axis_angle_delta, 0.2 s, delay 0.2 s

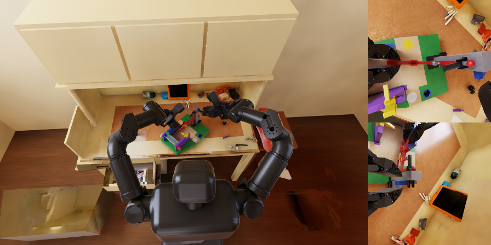R 616 -118 202, 53 50 -69, 69 -73 0, 23. L 563 47 111, 24 -38 -89, -85 -53 0, 7. Camera -165 36 1249, 55 -2 -83, -5 -100 -1

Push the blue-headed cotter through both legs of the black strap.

right position: -1.4 -1.6 2.1; rotation: -0.97 -0.16 0.18 0.2; gripper: 2.3
left position: 0.0 0.0 0.0; gripper: 0.0
